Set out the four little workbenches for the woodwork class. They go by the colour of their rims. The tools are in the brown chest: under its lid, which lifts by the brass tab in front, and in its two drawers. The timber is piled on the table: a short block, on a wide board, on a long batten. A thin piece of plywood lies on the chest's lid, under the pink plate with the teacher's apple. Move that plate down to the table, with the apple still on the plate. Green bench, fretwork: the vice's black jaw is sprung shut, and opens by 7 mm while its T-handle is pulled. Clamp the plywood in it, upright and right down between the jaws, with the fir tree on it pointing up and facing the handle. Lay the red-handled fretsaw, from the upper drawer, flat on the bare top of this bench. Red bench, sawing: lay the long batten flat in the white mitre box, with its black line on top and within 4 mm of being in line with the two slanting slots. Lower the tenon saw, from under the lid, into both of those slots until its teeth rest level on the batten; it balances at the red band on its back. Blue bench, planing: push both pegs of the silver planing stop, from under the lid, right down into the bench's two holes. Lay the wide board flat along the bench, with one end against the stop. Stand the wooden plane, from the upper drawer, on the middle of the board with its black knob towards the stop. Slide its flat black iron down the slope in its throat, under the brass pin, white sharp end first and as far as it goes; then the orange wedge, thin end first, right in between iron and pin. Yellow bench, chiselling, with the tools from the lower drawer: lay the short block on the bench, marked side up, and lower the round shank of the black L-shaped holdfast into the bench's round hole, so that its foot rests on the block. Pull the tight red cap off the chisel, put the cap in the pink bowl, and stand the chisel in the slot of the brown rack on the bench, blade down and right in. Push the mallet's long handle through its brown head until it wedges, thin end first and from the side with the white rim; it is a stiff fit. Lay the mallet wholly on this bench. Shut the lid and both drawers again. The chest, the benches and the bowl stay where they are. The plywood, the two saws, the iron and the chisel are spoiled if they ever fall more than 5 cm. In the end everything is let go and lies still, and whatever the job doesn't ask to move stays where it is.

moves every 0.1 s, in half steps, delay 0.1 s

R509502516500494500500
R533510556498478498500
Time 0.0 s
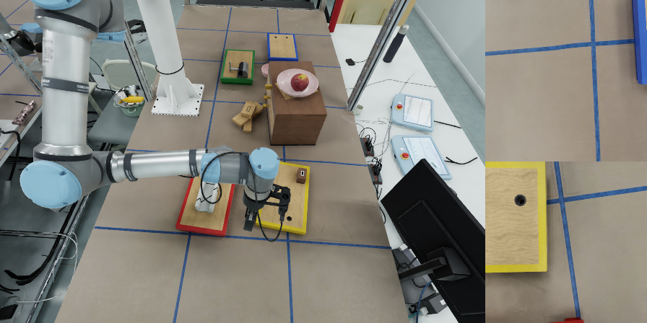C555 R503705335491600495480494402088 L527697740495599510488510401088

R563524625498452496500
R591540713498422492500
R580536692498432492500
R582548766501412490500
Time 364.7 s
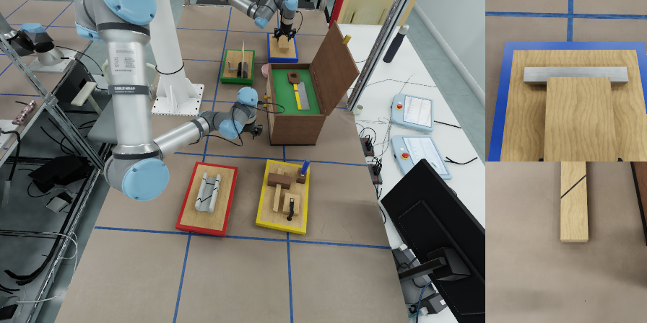C555 R501731447501598521600500494062 L563735669500594534600501497066

L498516498
L498516500
L498514500
L500514500
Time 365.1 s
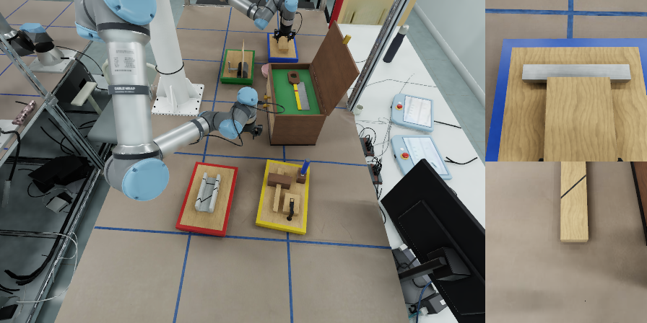C555 R501731447501598521600500494062 L563737669500594534600501497066

L498512500
L498512500
L498512500
L500510500
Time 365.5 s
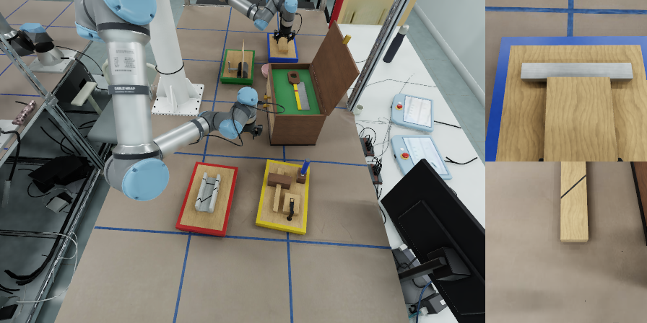C555 R501731447501598521600500494062 L563738669500594534600501497066

L500510500
L500508502
L500508502
L500508502
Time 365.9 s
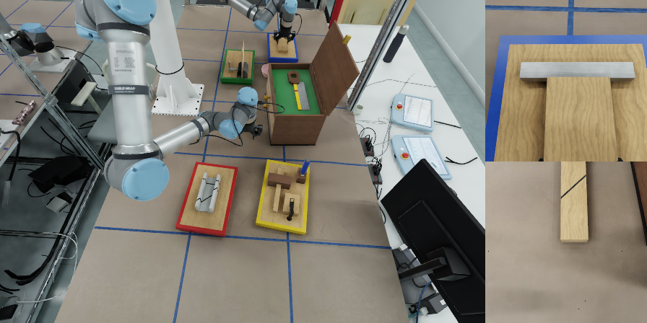C555 R501731447501598521600500494062 L563739669500594534600501497066

L498508502
L498506500
L498504502
L498504504
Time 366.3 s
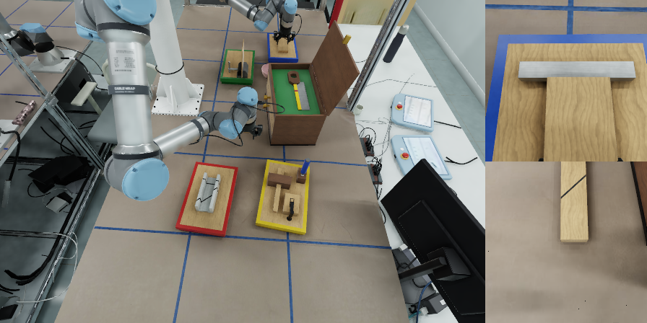C555 R501731447501598521600500494062 L563740669500594534600501497066

L498504506
L498502506
L498502506
L498502504
L498502504
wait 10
L498500504500498500518
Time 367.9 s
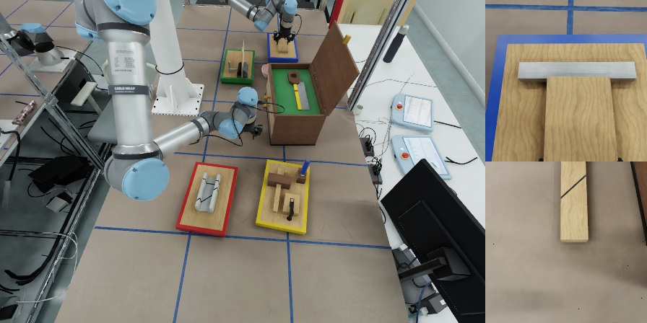C555 R501731447501598521600500494062 L563740670501594534600501497066

L498500504500498500518
L498500504500498500518
L498500504500500500518
L498500502500500500515
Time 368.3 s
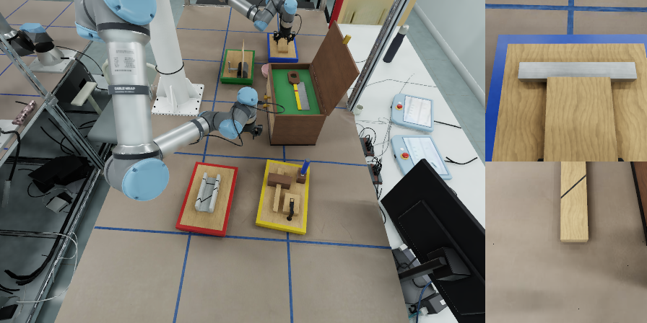C555 R501731447501598521600500494062 L563740670501594534600500497076

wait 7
L502492498
L502484494
L502474492
L501464488
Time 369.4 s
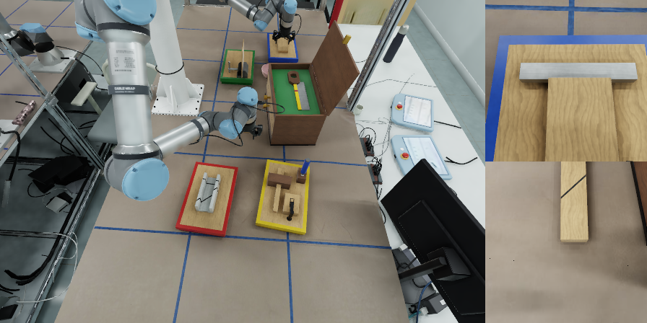C555 R501731447501598521600500494062 L563740670501594534600500497084

L501468488
L501468488
L501468488
L501476490
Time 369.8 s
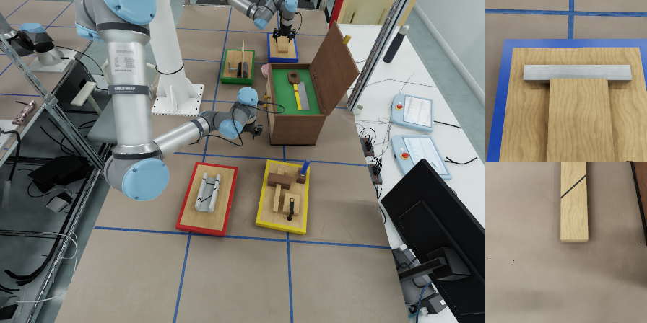C555 R501731447501598521600500494062 L563736669501594534600500497084

L502482492
L500490496
L500494498
hold
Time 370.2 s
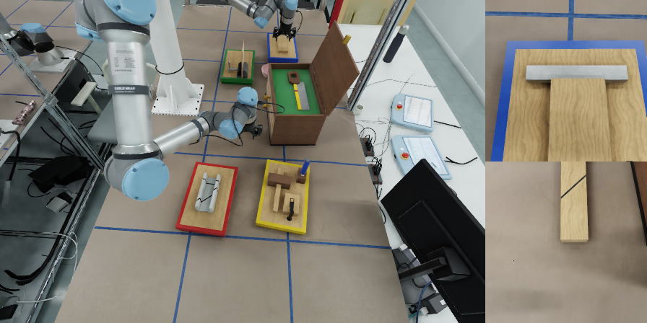C555 R501731447501598521600500494062 L563733668501594534600500497084

hold
hold
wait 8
R507516550
R510546646
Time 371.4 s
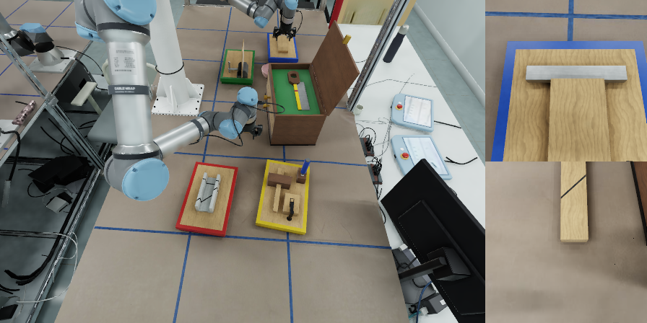C555 R501731447502598521600500494062 L563733668501594534600500497084

R508558698
R505552676
R501536628
R498520574
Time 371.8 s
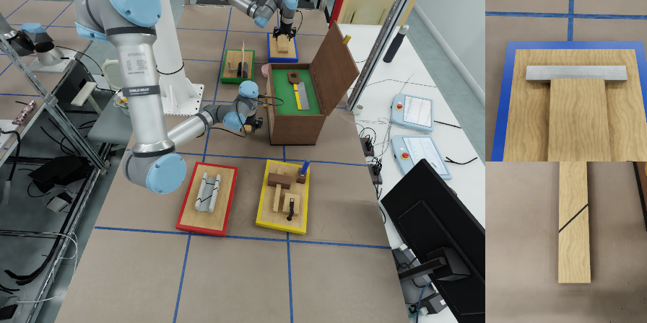C555 R503736465502598521600500495062 L563733668501594534600500497084

R498510538
R499506518
R500502508
hold
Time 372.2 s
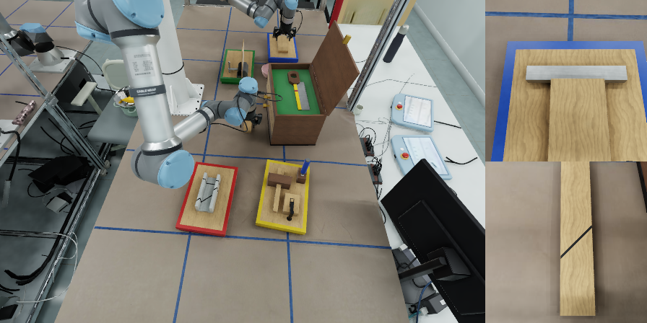C555 R502738472502598521600500494062 L563733668501594534600500497084

R500500496
R500498492
R500498492
R500498494
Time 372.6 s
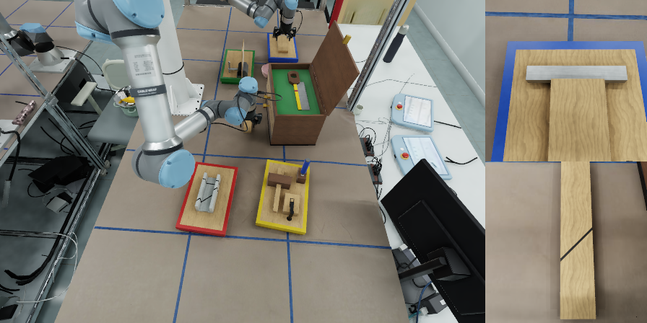C555 R502739473501598520600500494062 L563733668501594534600500497084

R502498496
R502496498
hold
hold
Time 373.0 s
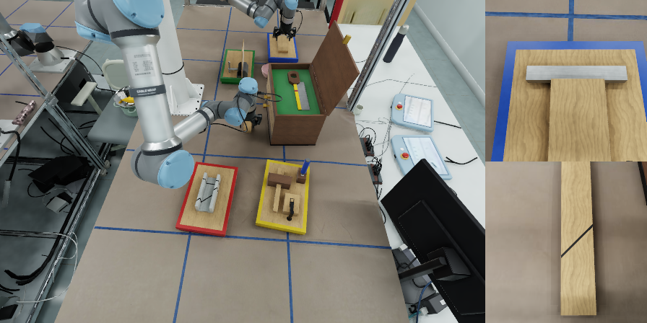C555 R502739472501598520600500494062 L563733668501594534600500497084

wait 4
R500506508
R503512514
R503520518
R501526520
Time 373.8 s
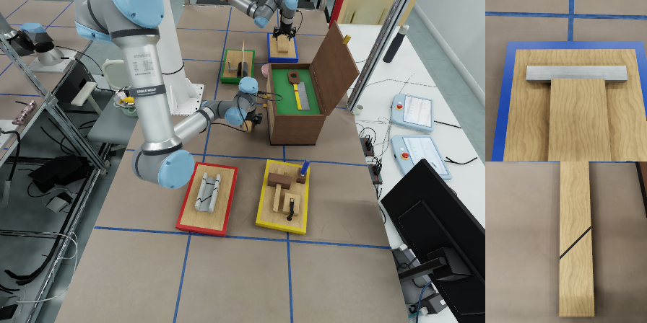C555 R503738473502598521600499495062 L563733668501594534600500497084

R499528520
R499528516
R499528512
R499528510
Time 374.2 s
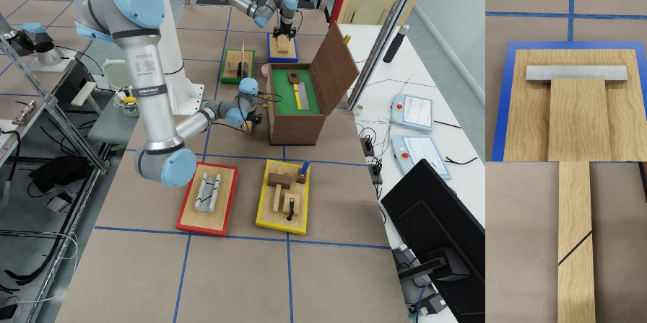C555 R503741475502598521600499494062 L563733668501594534600500497084

R498526508
R498522506
R498520504
R498518504
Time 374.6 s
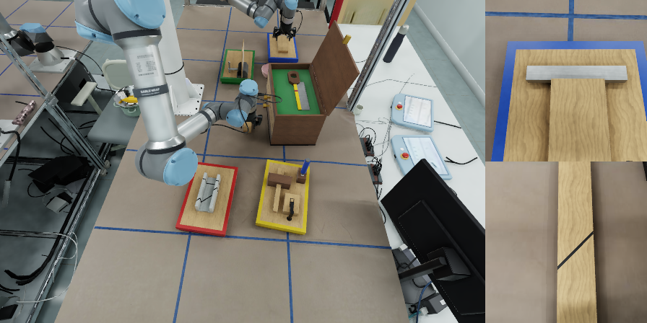C555 R503744476502598521600499494062 L563733668501594534600500497084

R496518504
R496518502
R496516502
R498516502
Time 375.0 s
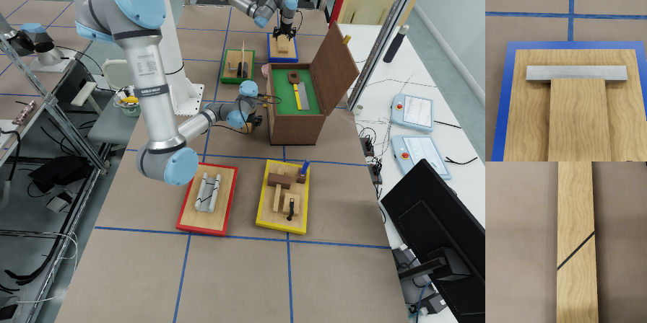C555 R503746476502598521600499494062 L563733668501594534600500497084

R498514502
R498514502
R498512502
R498510502
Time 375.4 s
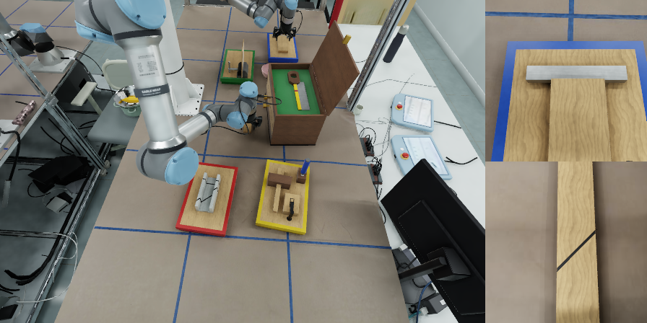C555 R503747476502598521600499494062 L563733668501594534600500497084

R496510502
R496510502
R496512502
R498512502
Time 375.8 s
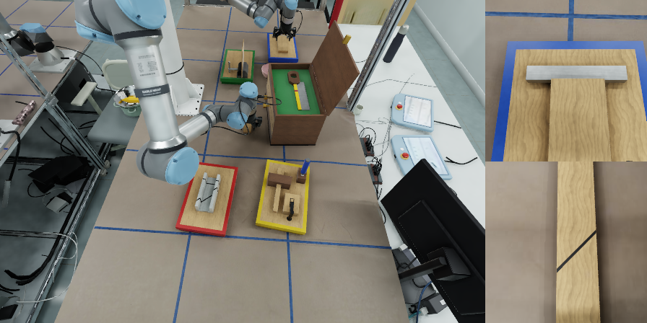C555 R503748477502598521600499494062 L563733668501594534600500497084

R498512502
R498512502
R498512502
R496510502
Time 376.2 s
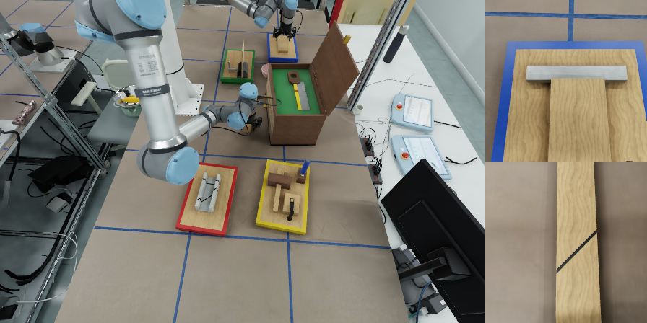C555 R503749477502598521600499494062 L563733668501594534600500497084

R496508500
R496506500
R498506500
R498504500
R498504500
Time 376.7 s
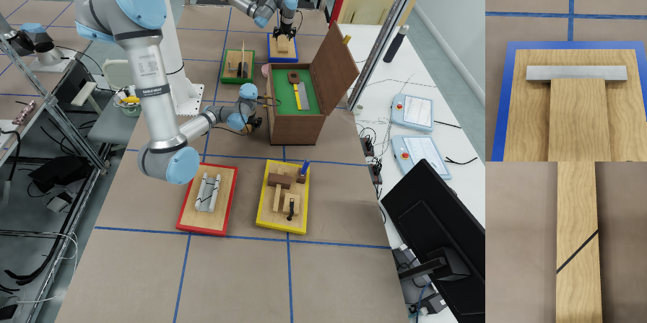C555 R503750477502598521600499494062 L563733668501594534600500497084

hold
hold
R500500500500500502460
R500500500500500500460
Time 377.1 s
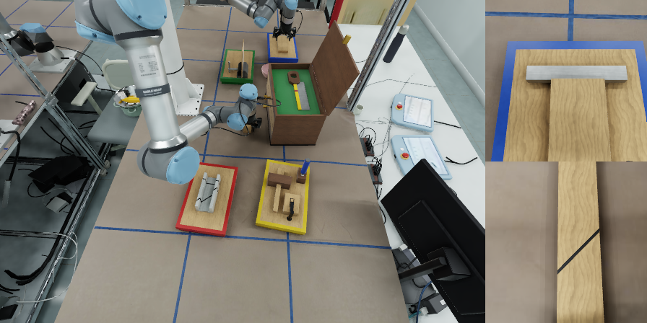C555 R503750477501598521600500494062 L563733668501594534600500497084

R500500500500500500460
hold
R500500498500500500460
R500500498500500500460
